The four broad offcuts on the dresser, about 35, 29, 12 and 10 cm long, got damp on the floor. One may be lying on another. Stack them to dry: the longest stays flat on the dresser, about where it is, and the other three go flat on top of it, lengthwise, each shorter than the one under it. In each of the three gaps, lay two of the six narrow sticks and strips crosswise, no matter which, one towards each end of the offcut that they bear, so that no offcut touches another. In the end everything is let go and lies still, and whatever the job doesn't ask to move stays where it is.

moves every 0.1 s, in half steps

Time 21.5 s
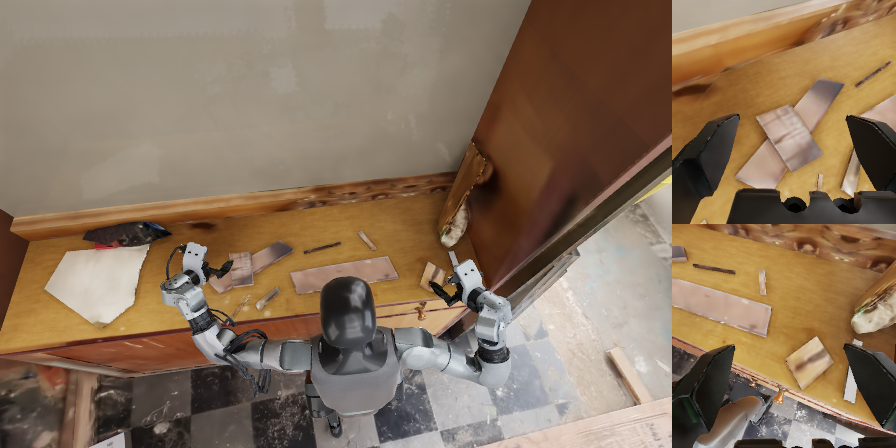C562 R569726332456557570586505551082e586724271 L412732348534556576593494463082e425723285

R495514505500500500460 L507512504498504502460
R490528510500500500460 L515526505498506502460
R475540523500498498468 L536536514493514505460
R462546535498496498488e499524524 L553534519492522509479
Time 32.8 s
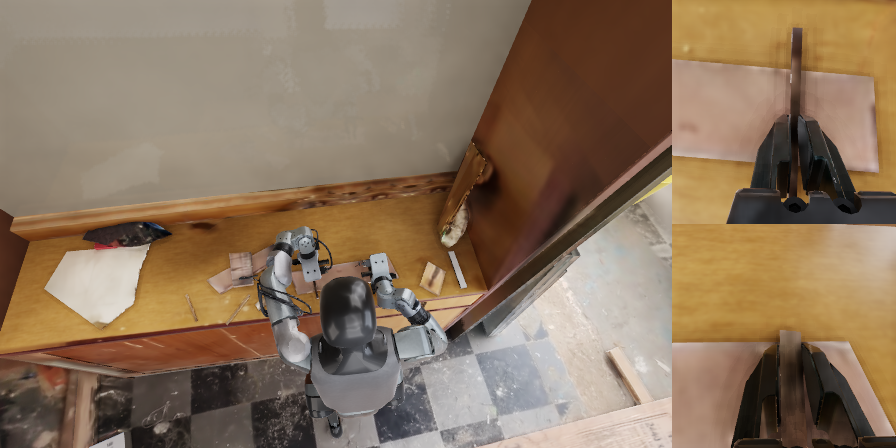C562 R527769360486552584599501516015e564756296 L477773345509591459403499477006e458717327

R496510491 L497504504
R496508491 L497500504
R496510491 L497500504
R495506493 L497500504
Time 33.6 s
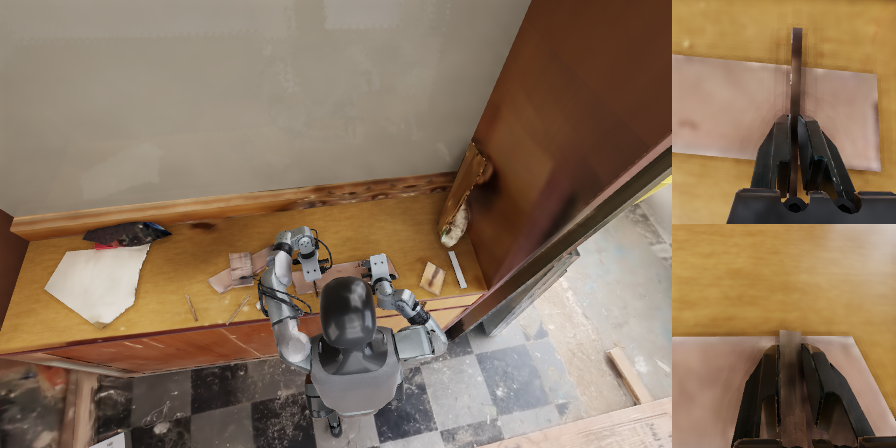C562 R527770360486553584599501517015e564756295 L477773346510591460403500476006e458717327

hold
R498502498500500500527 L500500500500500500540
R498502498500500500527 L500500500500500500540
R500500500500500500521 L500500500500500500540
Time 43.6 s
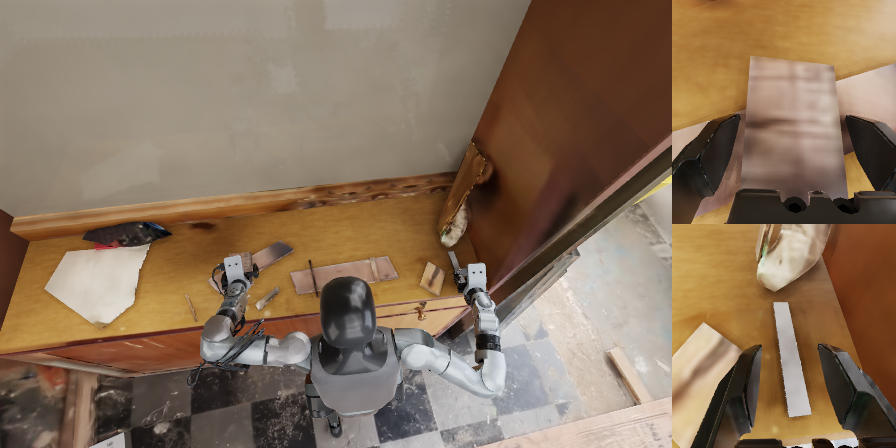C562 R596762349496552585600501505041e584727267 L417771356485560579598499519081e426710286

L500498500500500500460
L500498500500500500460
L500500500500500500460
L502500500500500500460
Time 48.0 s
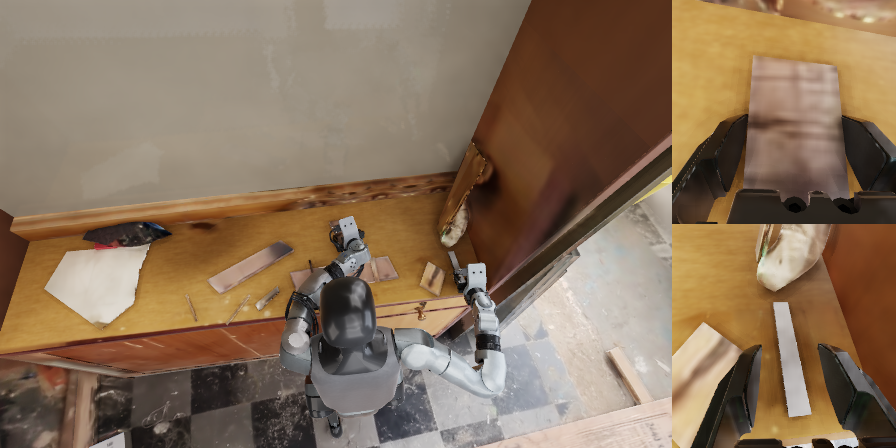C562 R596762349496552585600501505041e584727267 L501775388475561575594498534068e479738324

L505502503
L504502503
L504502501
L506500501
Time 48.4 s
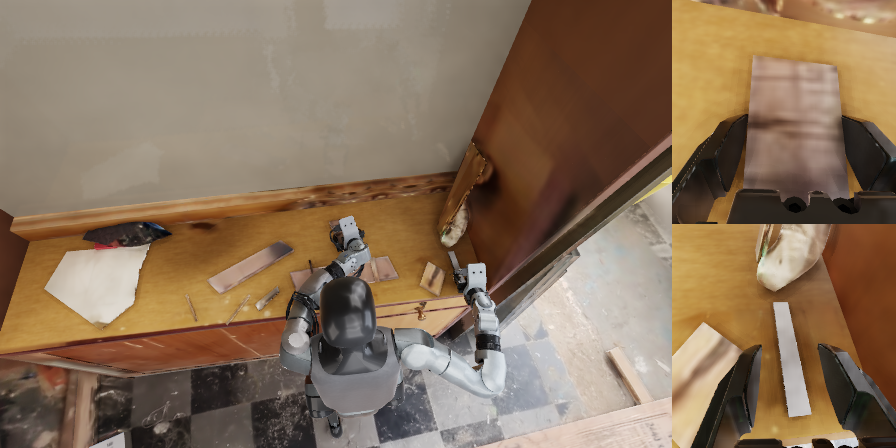C562 R596762349496552585600501505041e584727267 L501775389474561575594498534068e480738324

L506500499
L504500499
L504500499
L504502499
L504500499
L504500499
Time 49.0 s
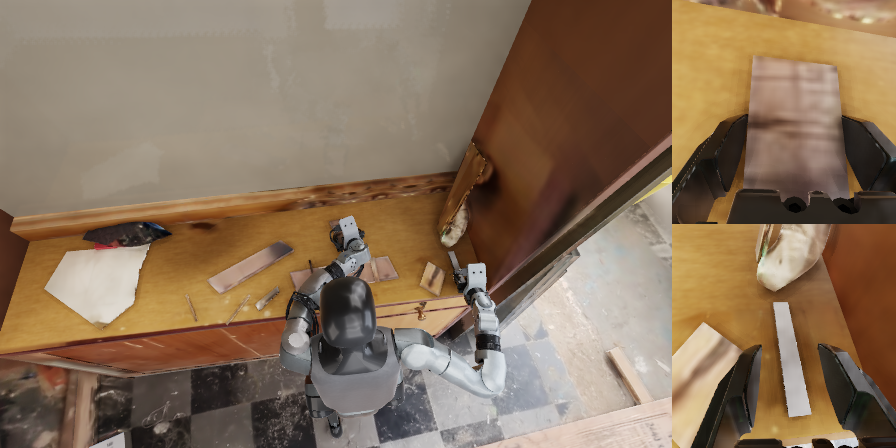C562 R596762349496552585600501505041e584727267 L501775389475561575594498533068e480738324

hold
hold
hold
L500500500500500500514
L500500500500498500514
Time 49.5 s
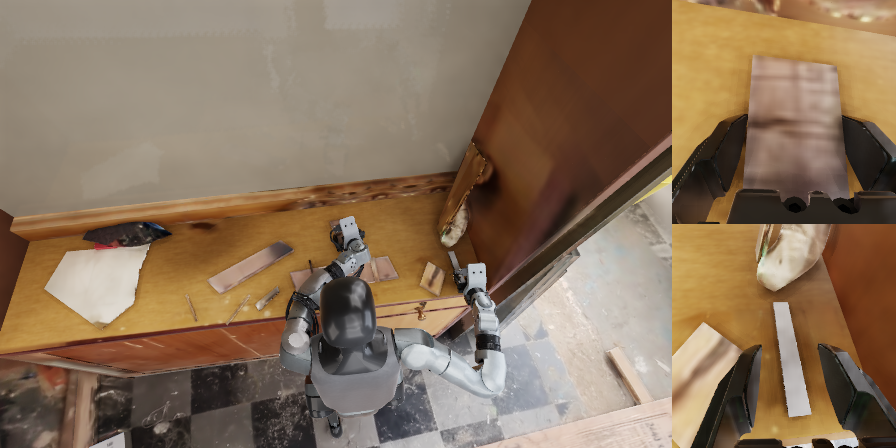C562 R596762349496552585600501505041e584727267 L502775389476561575595498532074e480738324

L500500500502498500512
L497494504
L497494504
L497496504
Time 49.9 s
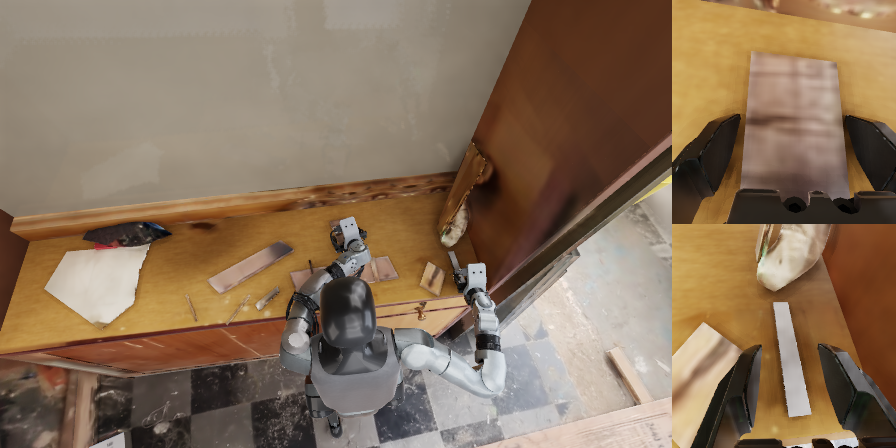C562 R596762349496552585600501505041e584727267 L502775389475561575595498533080e480738324

L497496504
L500480502
L500466502
L485466501498510500500
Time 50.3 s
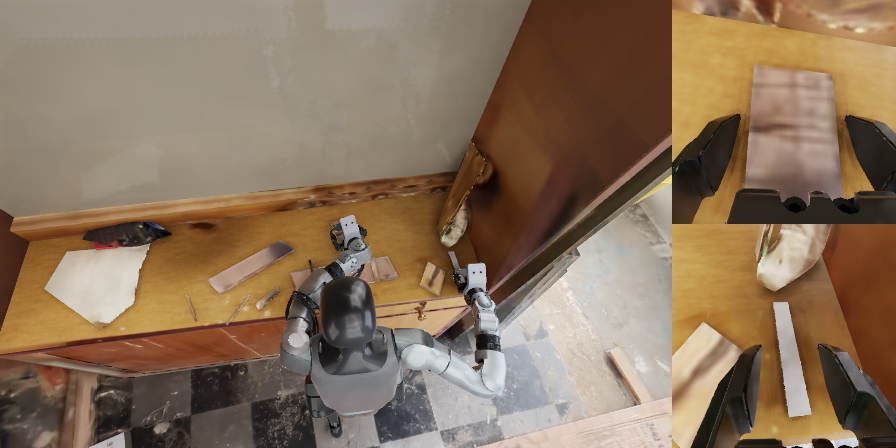C562 R596762349496552585600501505041e584727267 L501772389475559577595499532080e478737324

L471476500495516497500
L451480498493528496500
L446484493491536494500
L458486493493532494500e427508487
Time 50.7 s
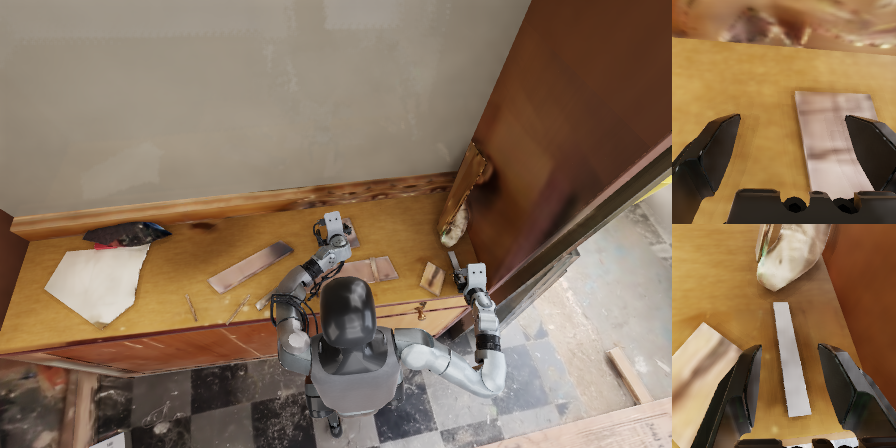C562 R596762349496552585600501505041e584727267 L489768390484562577598500520080e463736324

L470488488491536494500e439506481
L449482491493536496500
L448478495495528497500
L460486488491532496500
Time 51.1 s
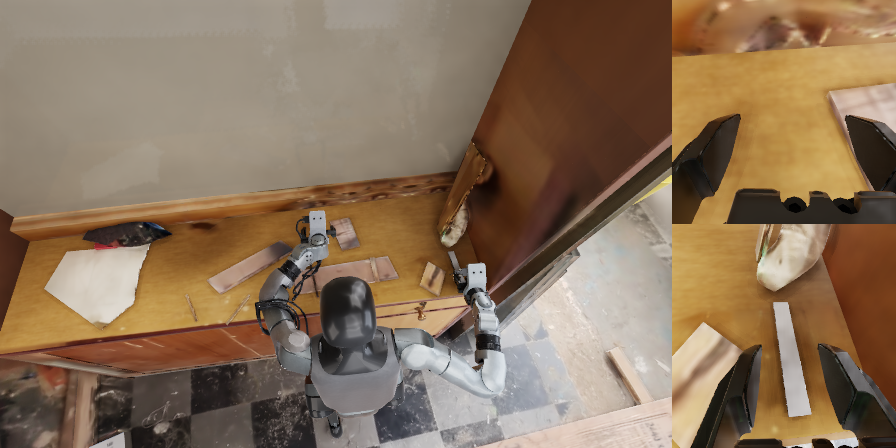C562 R596762349496552585600501505041e584727267 L480766389498565576600501501080e451734321

L452490484487536495500
L453488488491526496500
L463490482489528496500e469484483
L455490481488530498500e469480481
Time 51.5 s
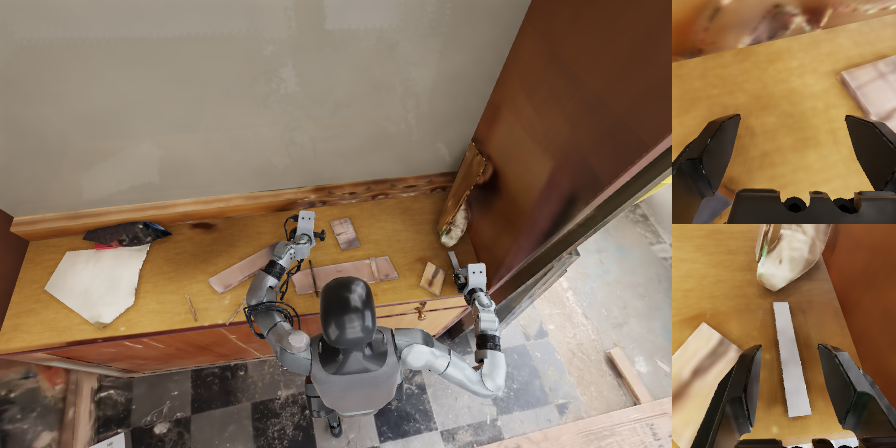C562 R596762349496552585600501505041e584727267 L472765386513570571599499483080e444730318

L429486479487530501500
L435490478485530501500
L442494476485528503500
L440500473485526505500
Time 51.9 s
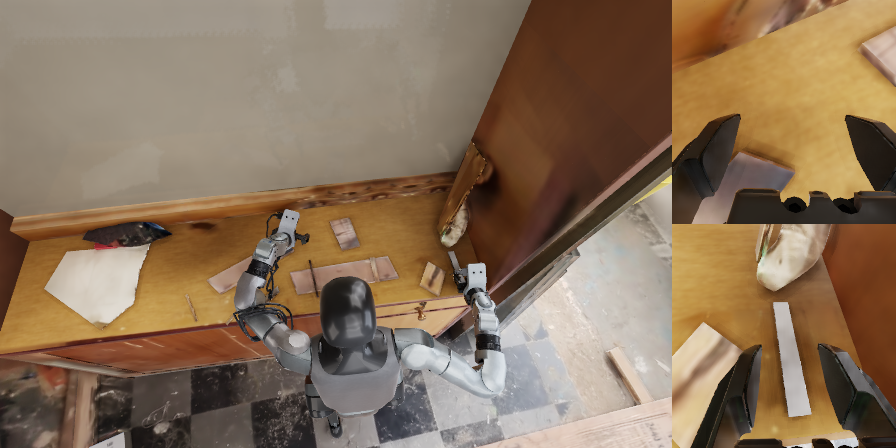C562 R596762349496552585600501505041e584727267 L462763383523574563594499467080e439724315

L441498471485526505500
L441498471485524505500
L437500469484524507500
L435500468484526509500
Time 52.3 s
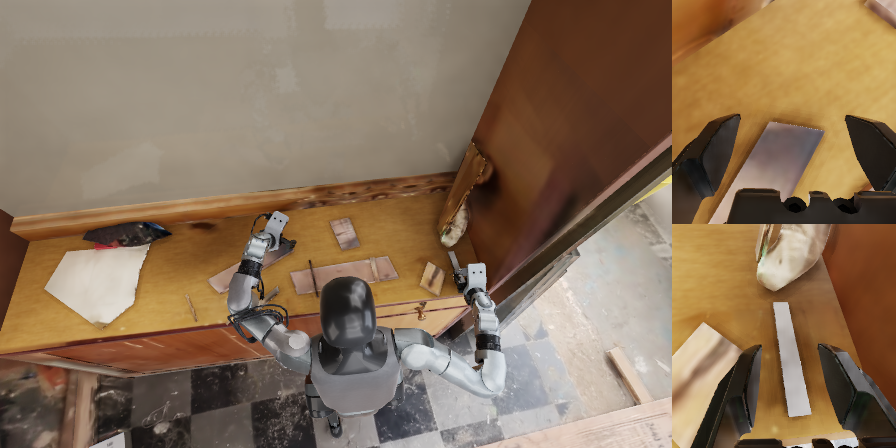C562 R596762349496552585600501505041e584727267 L451763377530581550586499450080e436719312

L430498463483528511500
L425498458483530513500
L422500451481530514500
L425500450480530516500
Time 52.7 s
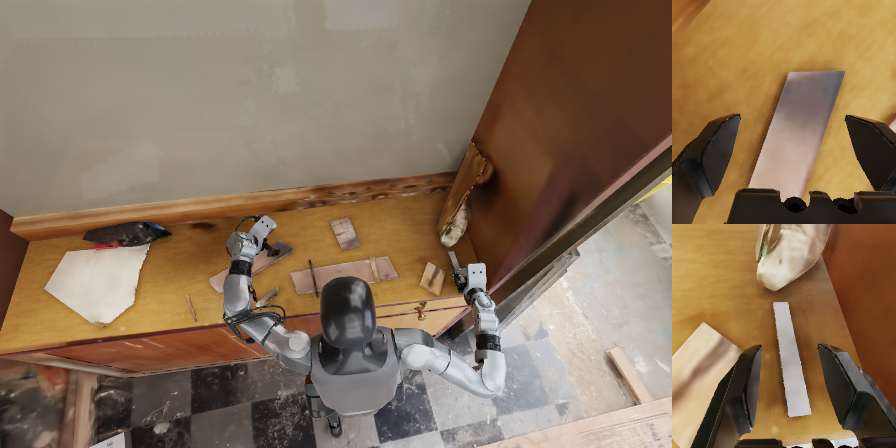C562 R596762349496552585600501505041e584727267 L439763370531588535575499434080e435715311

L444500464487520514500
L446500464487520514500
L446500462487520514500
L446498464489518512500
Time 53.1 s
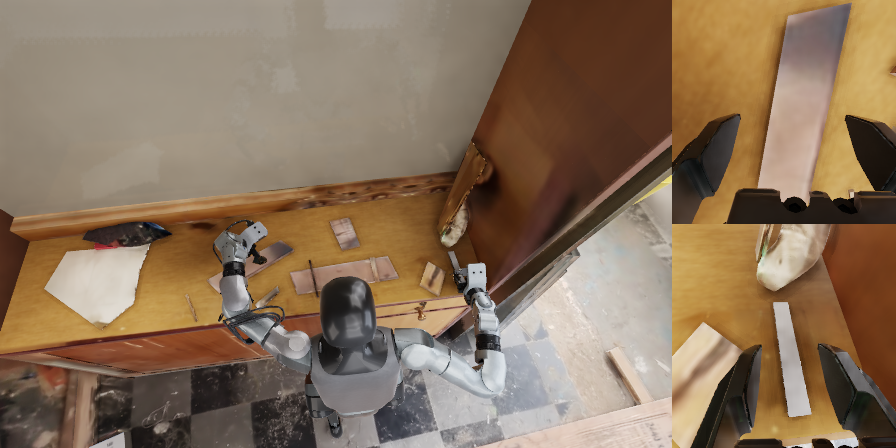C562 R596762349496552585600501505041e584727267 L430763364527594523565499424080e434715310

L454500468492516511500
L463500472494512509500
L466500475494510509500
L472502478494508507500
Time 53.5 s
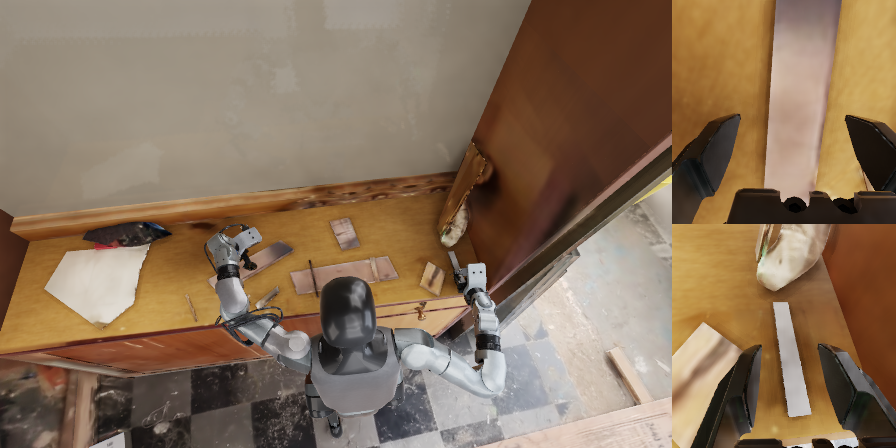C562 R596762349496552585600501505041e584727267 L424763359523596517558500418080e433714309

L479502483495506505500
L481504484
L481506484497502504500
L482508486497502504500
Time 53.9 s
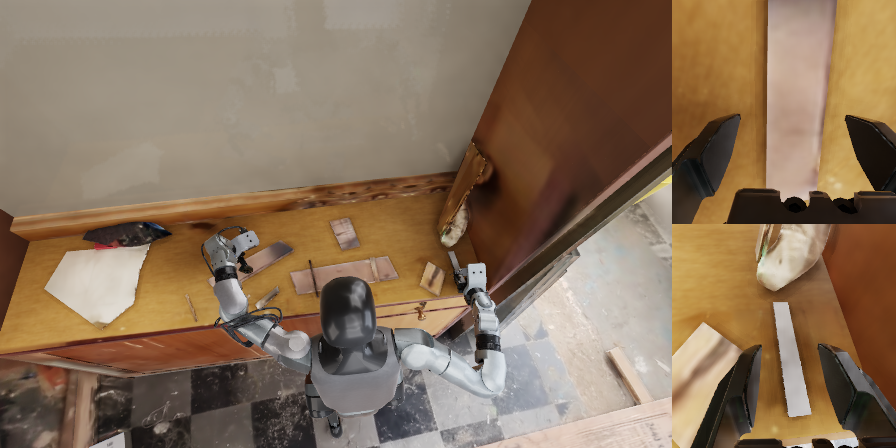C562 R596762349496552585600501505041e584727267 L421763357520597514555500416080e433715308

L484508487497504504500
L484506489
L489502492
L491500494
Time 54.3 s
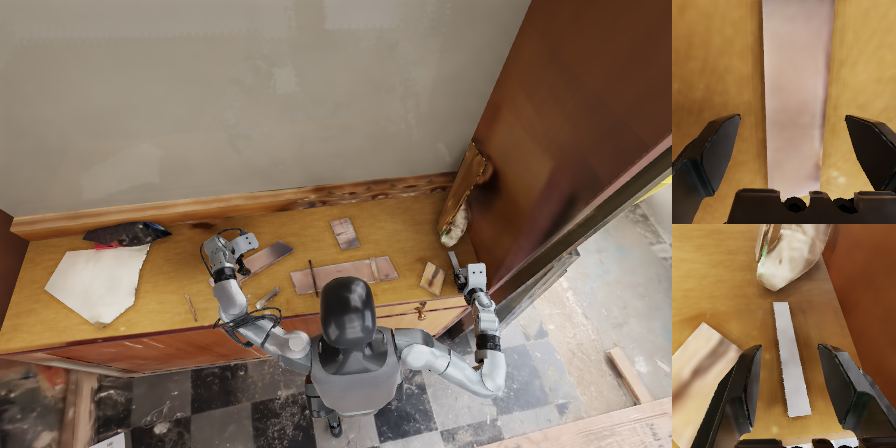C562 R596762349496552585600501505041e584727267 L419764356519597512552501415080e433715308

L495500495
L495500495
L495502495
L495502497
